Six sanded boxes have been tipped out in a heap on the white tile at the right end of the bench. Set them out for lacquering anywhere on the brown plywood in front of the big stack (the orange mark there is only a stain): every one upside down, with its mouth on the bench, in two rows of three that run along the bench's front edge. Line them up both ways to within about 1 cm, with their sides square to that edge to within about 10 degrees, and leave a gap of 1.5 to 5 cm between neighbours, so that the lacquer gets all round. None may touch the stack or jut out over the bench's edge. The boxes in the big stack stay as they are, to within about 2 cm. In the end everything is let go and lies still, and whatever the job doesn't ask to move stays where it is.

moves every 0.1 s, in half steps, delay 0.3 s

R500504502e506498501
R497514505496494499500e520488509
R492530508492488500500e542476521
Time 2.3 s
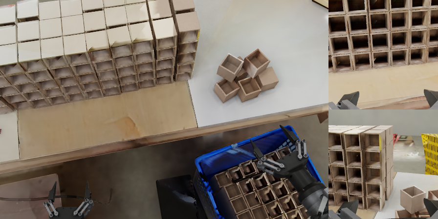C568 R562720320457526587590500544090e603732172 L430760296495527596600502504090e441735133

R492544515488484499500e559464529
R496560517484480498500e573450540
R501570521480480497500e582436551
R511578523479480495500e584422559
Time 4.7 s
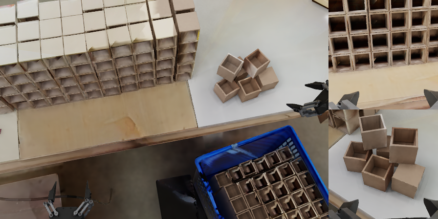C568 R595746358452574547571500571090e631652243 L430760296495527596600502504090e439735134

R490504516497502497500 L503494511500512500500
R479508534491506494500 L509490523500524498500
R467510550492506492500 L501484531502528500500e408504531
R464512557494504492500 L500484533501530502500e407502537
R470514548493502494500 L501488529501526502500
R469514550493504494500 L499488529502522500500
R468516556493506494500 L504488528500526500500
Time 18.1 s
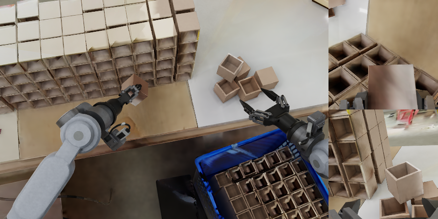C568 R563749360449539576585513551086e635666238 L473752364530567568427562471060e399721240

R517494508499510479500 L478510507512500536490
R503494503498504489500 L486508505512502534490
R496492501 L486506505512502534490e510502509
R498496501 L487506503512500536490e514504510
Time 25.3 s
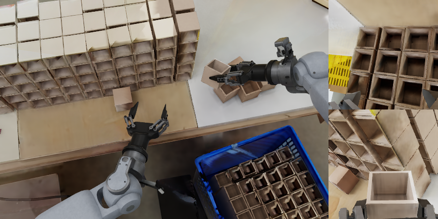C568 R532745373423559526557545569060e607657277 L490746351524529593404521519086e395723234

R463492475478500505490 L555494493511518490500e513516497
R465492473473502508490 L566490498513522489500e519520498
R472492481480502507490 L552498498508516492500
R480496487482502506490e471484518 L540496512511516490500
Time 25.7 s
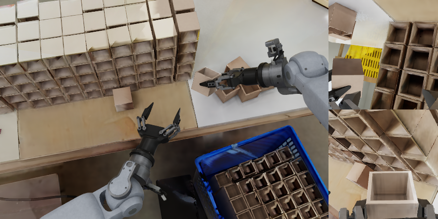C568 R525744366421560516556559558060e605656278 L503743349539518590409525534086e396724234

R482496488478502507490e461482524 L545494519513520487500
R493502494485500501490 L535506535508512494500
R501502502 L527506543
L525500543
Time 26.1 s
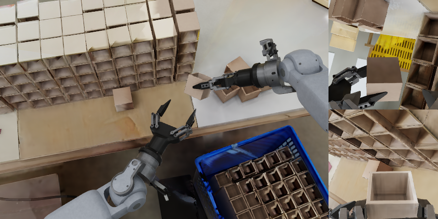C568 R520743362418557507553571547060e601655281 L514741350553507585418529549086e400727235

Re482484508 L523500541
Re477480509 L516500535
L513498530
L509500523
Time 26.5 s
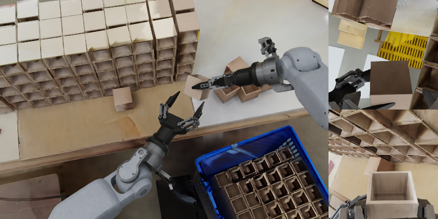C568 R520743362418557507553572545060e598654282 L520743358554506584419529550086e406728240

L510498519
Re482484506 L505498512502502500460
Re482484506 L501496504502502499460
L497496503500500498469
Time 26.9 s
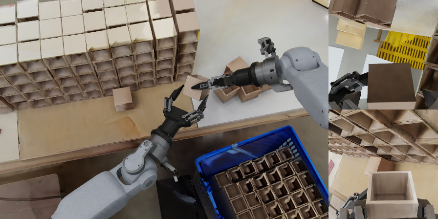C568 R520743362418557507554571545060e596652283 L522743362554506584418529550086e410728243

L498498501500500500485
L498498501500500500485
L498498501500500500485
R502500500502500500521 L498498501
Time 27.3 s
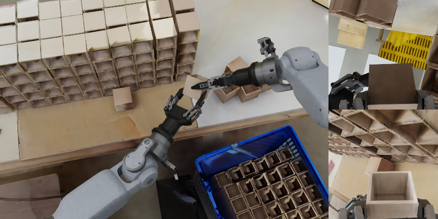C568 R520743362418557507554571545060e595651284 L523743363555505584419529551060e411728244

R502500500502500500521
R500500500500500500517
R499500498
hold
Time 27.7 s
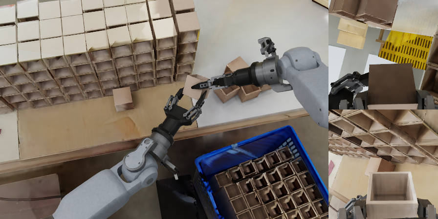C568 R520743362418557507554571546076e595650284 L522743363555505584419529551060e411728244

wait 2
R515490499
R530480497
R541472500
R544472498e500472492
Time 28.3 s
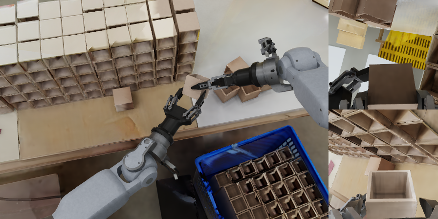C568 R521742362418557507553571546080e595649283 L522743363555505584419529551060e411728244

R544472498e494470492
R546474499
R539476499
R537478501501498496500
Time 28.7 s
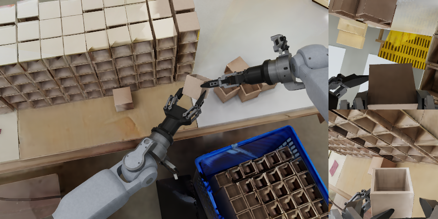C568 R529737361418557507553572546080e597646281 L522743363555505584419529551060e411728244

R531486501505490487506e476478507
R525488506509482480506e457474514
R522496511510476474505
R524500518513474472500
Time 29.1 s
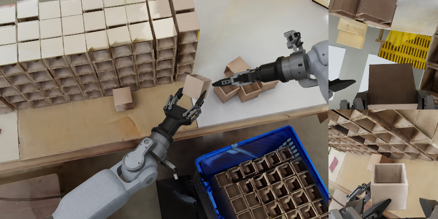C568 R536733360420560505554569548081e595642281 L522743363555505584419529551060e411728244

R519506523513474472500 L492502498491496494490
R517510525513476472500 L486504497482492489490
R513514524513476472500 L475506492475490486490
R511514521511474472500 L470506489473490483490
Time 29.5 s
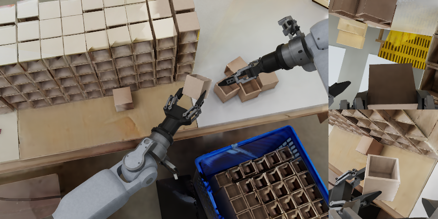C568 R540733362433574496555554564086e586640284 L522742363554506584419531550060e410728243

R510514519511474472500 L456508485471488483490
R509514521513474472500 L449512481469488482490
R506510518512476474500 L444512478470488480490
R505510514510476474500 L441512480470486480490
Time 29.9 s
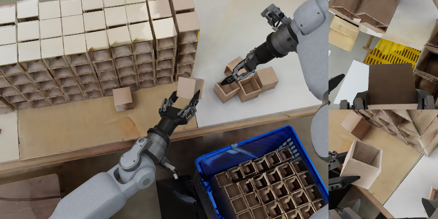C568 R542736366450586492551537578086e575640288 L515744361548517586420549535060e408729240

R505510512511474472500 L441514480469488482490
R503508513513474472500 L442512478471488483490
R501506513512474474500 L443510482471486483490
R504508509510474474500 L453510482470488480490
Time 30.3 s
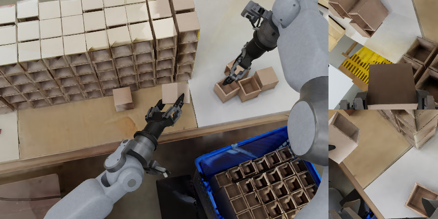C568 R544738369470595492541521589086e565639290 L503747357544531584426565515060e403730234

R504508509511474472500 L458506486470488480490
R502508507511474472500e472484495 L460508488469488482490
R502508507511474472500e479484493 L468506488469488482490
R492508506510474476500 L469506491469488482490e507510496
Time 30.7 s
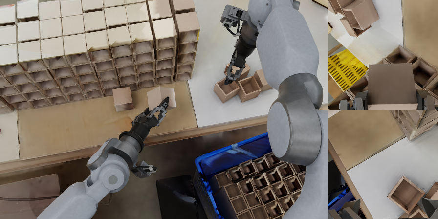C568 R545740372490599497526506596086e557636290 L493750354541544580435576492060e399730230

R492508506508474475500 L473504491472488481490e511510498
R499508506508474475500 L475504492470486480490
R502508507510478478500e487488493 L473508493469486482490
R501506504509480480500e499490496 L472502495470488480490
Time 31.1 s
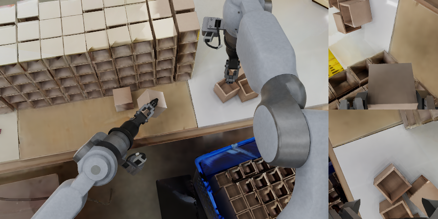C568 R545741374510599504508495600086e551633288 L487751352541555573447579470060e399730229

R492506498504488491500 L470502495470486480490
R493502496 L470502497471486483490
L474504496471488483490
Re527508507 L472504495470486480490
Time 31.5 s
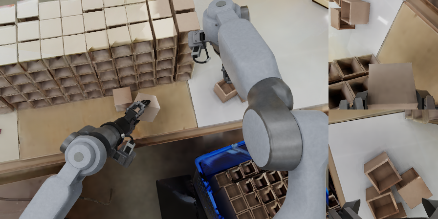C568 R546742375523597512493489599086e548631287 L481753349542566562462575447060e400730231

Re534510506 L474504496470486480490
R490504498 L476504496471488483490
L478504499471488483490
L478502499469486482490
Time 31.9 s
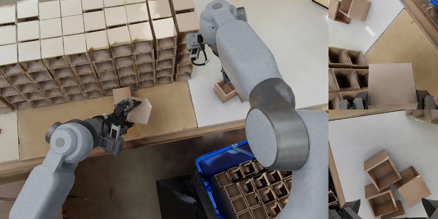C568 R546742375523597513493489599086e550631288 L476754347547572551477566428060e401729233

Re527512507 L482502498470486480490
Re532512506 L484502498470486480490e489474520
R494502499 L484506498468486480490e485468521
L478508499469488484490
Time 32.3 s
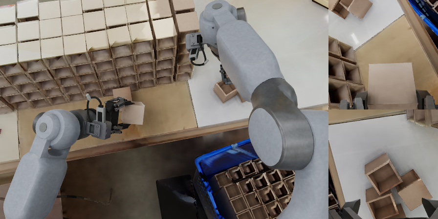C568 R546742375524596513493489599086e552632288 L472755346552576539492550414060e402727237

L483508496469488484490
L488504497469486482490
Re519510505 L488504499470486480490e487468520
Re519510505 L488506499468488480490e481462518
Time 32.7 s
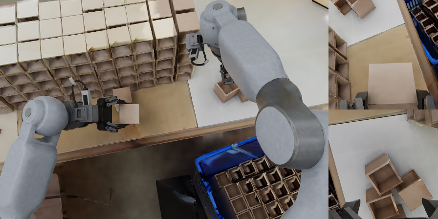C568 R545742375523597513493489599086e555633288 L470756345559576527505529405060e401723241

L480516499470488487490
L488516499475490486490
L499516498486494490490
L498514501e484480500
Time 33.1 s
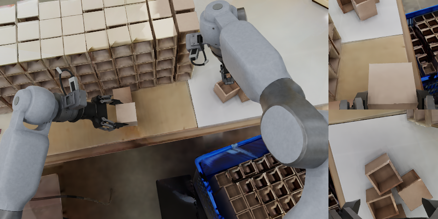C568 R545742375522597512493489599086e556634289 L467756344567572517517507402060e400719244

L502514499e478476499
L493516496
Re512508503 L499506498
Re510508502
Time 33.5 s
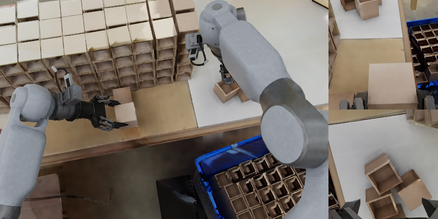C568 R545742375523597513493489599086e557634289 L467759344570570514520500402060e399717245

hold
hold
hold
hold
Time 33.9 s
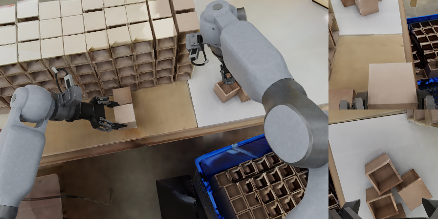C568 R545742375522597512493489599086e558634289 L467760344570570514520500402060e398715245

hold
hold
hold
hold
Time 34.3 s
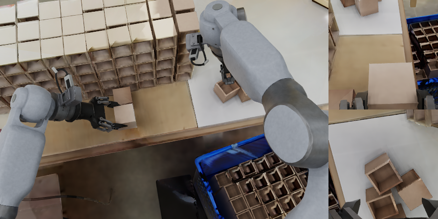C568 R545742375523597513493489599086e558634289 L467760344570570514520500402060e398715245

R502514499496490499500 L500520502
R504526499495478497500 L500538502
R506550499495472497500 L502550500
R507568498493470496500 L502552499e500500500
R508560492493478496500 L502538499e496492501
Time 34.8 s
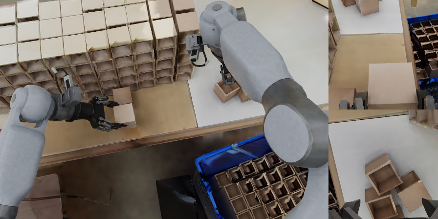C568 R545745375523597513485491598086e558636290 L467763345570570514520501402060e398716245

R509556496495478497500e514534512 L497532497
R508562502495472497500e516540512 L498526501
R501566494494476499500 L500524500
R502556499494476499500 L503528497500502500506
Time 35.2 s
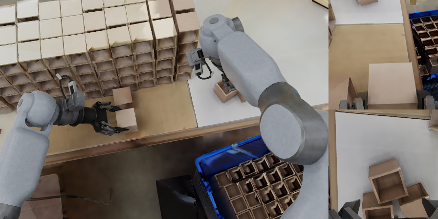C568 R547756375523596514466495594086e558641292 L467771344570570514520500402060e399716245

R506550501495470497500 L504526499
R511552505497482497500 L502526499e497494503
R511550505498494500500e506542510 L502522499e495492503
R511540507e510540509 L496512499500500502514
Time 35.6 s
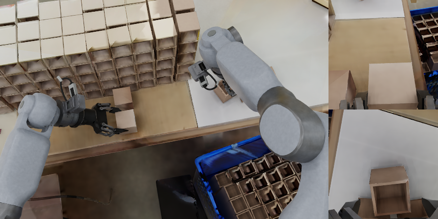C568 R548768375522597514448499585086e560648294 L466775345570570514519501402060e399717245

R505534505 L500502500500500500512
R502524507 L500502500500500500509
R503520505
R499510504500500500460
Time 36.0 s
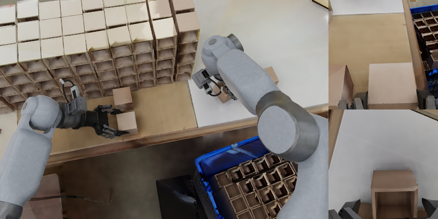C568 R550777376522597513446501584086e560655295 L467777344570570514519500402070e399716245

R498504501500500500460 Le496492501
R498500501500500500469 Le496492501
R498500501500498500485
R498500501500498500485
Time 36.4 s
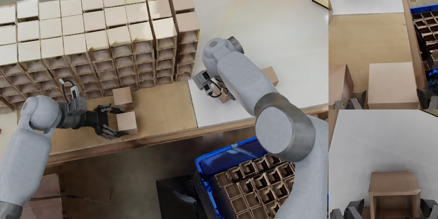C568 R551780376522597513446501584060e560658296 L467778344570570514519500402072e399716245

R496500501500500500485
L494480499
L488460497
Re513504499 L482438498
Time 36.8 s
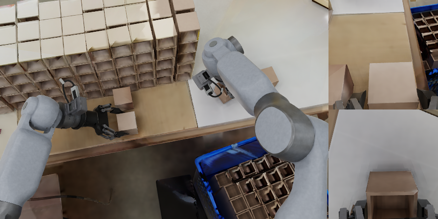C568 R551780376522597513446501584060e560658296 L467778344570570514519500402072e398715245

Re515506499 L484426498
L484434500
R502474500 L484428500
R502450500 L481420495e469454499
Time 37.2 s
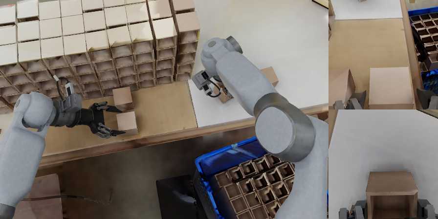C568 R550780376522597513446501584060e561658296 L464768343570570513519500402072e395712245

R501430502 L482430500e471454499
R500430500 L486458499
R500436500 L495476495
R500462502 L499484498
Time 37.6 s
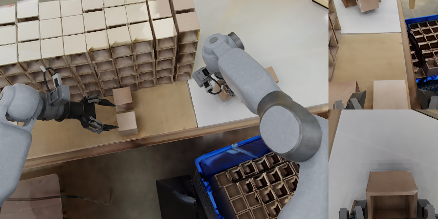C568 R550772376522597513446501584060e562654295 L459753344570570514519501402072e390706244

R487476495501504506490 L498494500
R477480486498508510490e526494494 Le490478500
R478476489500510510490e526496494 Le487476501
R479480493500508508490 L496502499
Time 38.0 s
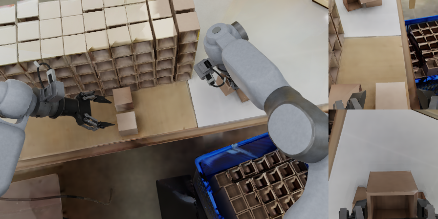C568 R549763375520597513447500585060e564648293 L459750343570570514519501402072e388702244

R489488495499504504490
R488490497499504506490
R489492495500506508490
R489492495501508506490 Le491480502
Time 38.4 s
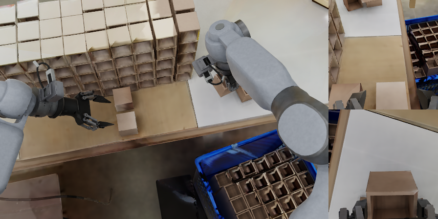C568 R546760373516598511452498588060e567646292 L458750343570570514519501402072e387700244

R487492495501508506490 Le491478502
R485492494498506508490 L494502501
R491492496499506506490
R496494501
